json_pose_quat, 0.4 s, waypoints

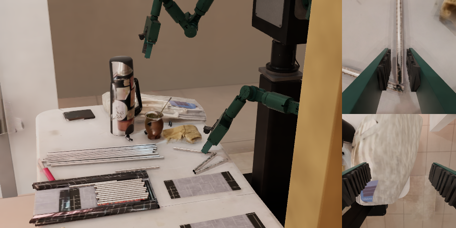R 441 -452 272, 24 2 -97, -5 -100 -3, 80. L 313 110 25, 42 -25 -87, -51 -86 0, 21. Camera 853 1692 915, -22 -89 -41, -97 24 0
{"right": {"position": [0.441, -0.452, 0.272], "rotation": [0.011, -0.992, 0.025, -0.123], "gripper": 0.080}, "left": {"position": [0.313, 0.110, 0.025], "rotation": [0.067, 0.933, -0.257, 0.245], "gripper": 0.021}}

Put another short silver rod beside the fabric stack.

{"right": {"position": [0.440, -0.454, 0.270], "rotation": [0.010, -0.992, 0.026, -0.123]}, "left": {"position": [0.313, 0.111, 0.022], "rotation": [0.065, 0.933, -0.257, 0.243], "gripper": 0.016}}
